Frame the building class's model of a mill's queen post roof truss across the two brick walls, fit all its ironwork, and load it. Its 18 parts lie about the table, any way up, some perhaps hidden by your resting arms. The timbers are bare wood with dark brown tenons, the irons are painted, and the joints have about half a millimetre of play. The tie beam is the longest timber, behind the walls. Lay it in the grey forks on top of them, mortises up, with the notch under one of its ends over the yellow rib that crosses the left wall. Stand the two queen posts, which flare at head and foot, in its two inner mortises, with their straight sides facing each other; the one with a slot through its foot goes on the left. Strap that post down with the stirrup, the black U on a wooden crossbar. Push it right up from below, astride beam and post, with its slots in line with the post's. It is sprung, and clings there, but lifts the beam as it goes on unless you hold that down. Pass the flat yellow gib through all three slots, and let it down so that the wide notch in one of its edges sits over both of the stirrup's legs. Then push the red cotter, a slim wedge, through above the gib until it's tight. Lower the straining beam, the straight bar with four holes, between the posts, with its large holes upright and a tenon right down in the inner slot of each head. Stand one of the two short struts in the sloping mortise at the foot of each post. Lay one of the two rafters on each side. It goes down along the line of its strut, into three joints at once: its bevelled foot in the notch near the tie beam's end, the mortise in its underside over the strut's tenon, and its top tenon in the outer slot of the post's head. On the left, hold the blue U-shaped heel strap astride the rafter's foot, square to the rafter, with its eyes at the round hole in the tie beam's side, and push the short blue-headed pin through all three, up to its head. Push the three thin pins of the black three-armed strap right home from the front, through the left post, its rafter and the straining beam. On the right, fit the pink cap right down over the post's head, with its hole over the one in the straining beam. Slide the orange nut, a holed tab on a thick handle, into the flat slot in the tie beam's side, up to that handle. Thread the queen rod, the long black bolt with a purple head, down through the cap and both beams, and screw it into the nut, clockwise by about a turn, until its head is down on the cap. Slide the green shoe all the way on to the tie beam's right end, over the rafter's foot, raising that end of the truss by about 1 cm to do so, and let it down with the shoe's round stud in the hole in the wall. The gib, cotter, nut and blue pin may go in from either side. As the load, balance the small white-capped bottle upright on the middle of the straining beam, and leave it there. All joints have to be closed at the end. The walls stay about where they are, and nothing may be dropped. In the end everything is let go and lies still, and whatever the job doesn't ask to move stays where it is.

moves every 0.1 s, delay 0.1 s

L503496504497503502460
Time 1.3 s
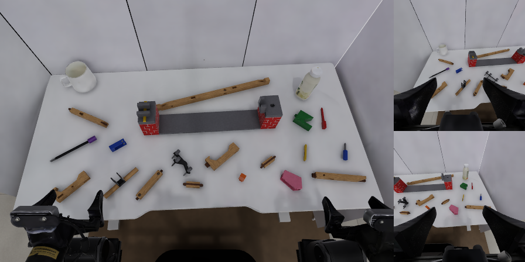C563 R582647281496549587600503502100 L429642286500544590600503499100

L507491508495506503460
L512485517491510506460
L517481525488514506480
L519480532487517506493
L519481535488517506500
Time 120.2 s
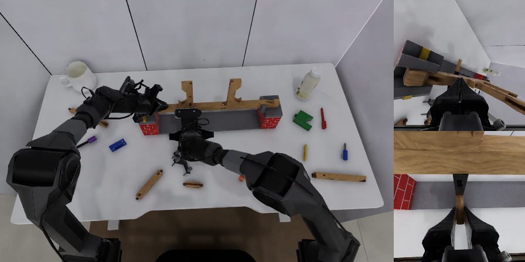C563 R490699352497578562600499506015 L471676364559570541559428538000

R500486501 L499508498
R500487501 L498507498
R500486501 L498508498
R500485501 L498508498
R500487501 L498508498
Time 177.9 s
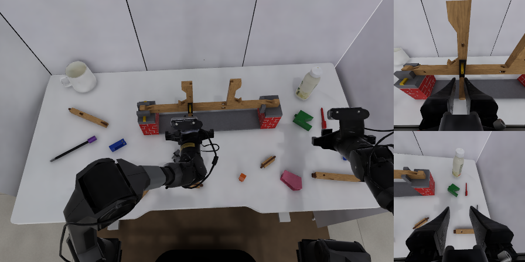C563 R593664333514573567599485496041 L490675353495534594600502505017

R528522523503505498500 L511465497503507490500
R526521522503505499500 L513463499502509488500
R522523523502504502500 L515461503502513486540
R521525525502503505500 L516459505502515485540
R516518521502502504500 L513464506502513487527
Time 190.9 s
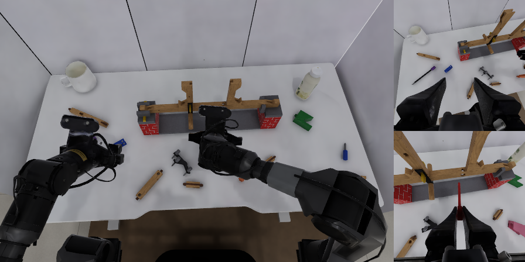C563 R508671335507579561600498491010 L440649317512578562598499482059

R476491500504495502491
R478492501504495502491
R478492501504495502491
R479493500504495501491
R483492501504496501491
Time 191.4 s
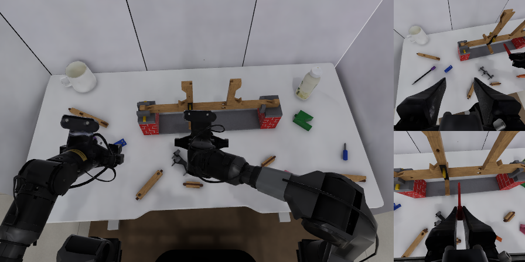C563 R498671333500578562600501499010 L440649317512578562598499482059

R489492503504497500491
R491492505504498500491
R491492507503498500491
R491492509503497501491
R491492509503497501491
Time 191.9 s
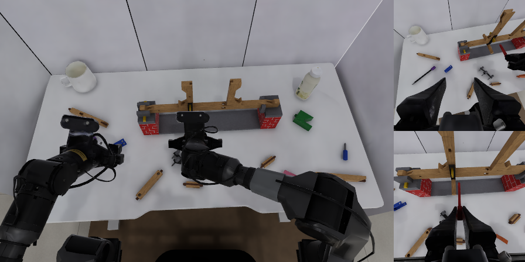C563 R494671333497577563600502502010 L440649317512578562598499482059

R491493509503498501491
R494493507503499500491
R497493506
R498493505
R499493505
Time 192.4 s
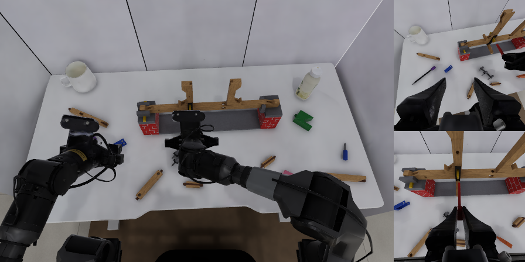C563 R491671334495577564600502505010 L440649317512578562598499482059

R500493505
R500493505
R500494504
R501495503
R501498502
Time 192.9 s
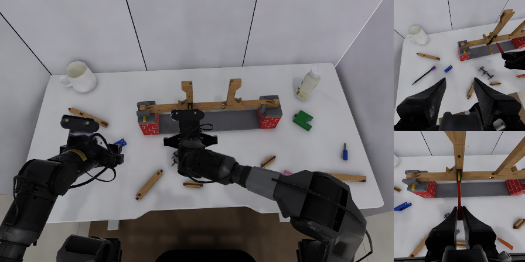C563 R490670335494576565600503506010 L440649317512578562598499482059

hold
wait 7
R500499503
R500499507
R501500509
R501501510
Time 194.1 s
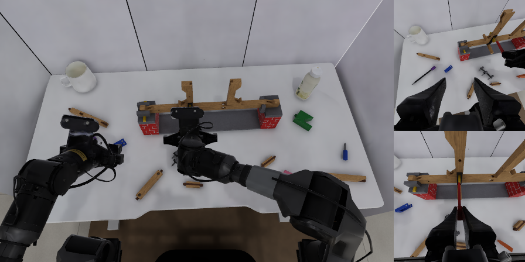C563 R490669336494575566600503506010 L440649317512578562598499482059

R500502509
R499502509
R499502505
R499503505498499500491
R499503505
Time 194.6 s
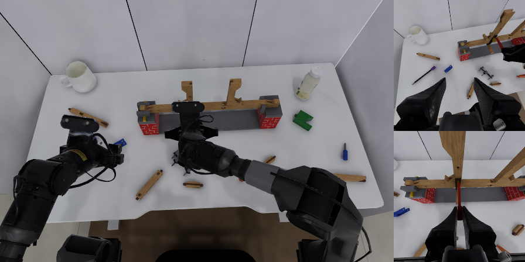C563 R491668340495575567600501506010 L440649317512578562598499482059

R499503504
R499503502
R498503500
R498503499
R498503498
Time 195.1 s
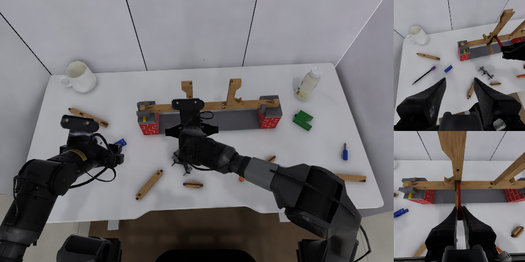C563 R492668342496575566600500506010 L440649317512578562598499482059

R499503498
R499502499
hold
hold
hold
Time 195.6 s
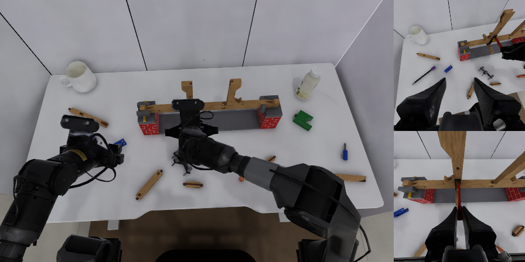C563 R491669342495576565600501506010 L440649317512578562598499482059

R499500501
R499500503
R499500504
R499499504
R499499504
R500499505
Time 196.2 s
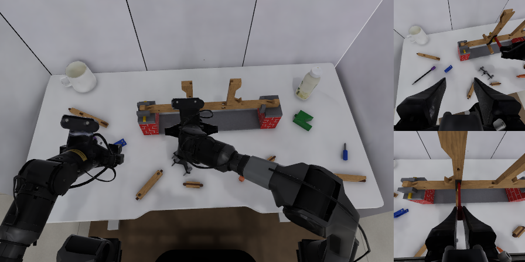C563 R491669343495576565600501506010 L440649317512578562598499482059

R500500505
R500500507
R500500509
R500499508
R500499508
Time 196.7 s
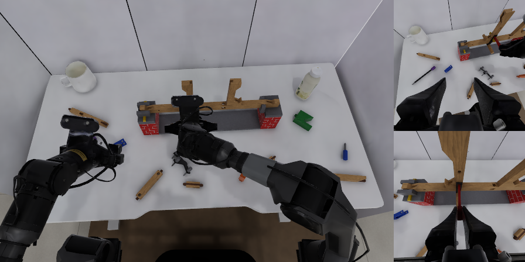C563 R491669345495576565600501506010 L440649317512578562598499482059

R501499509
R501499508
R501499508
R501499509
R501499508
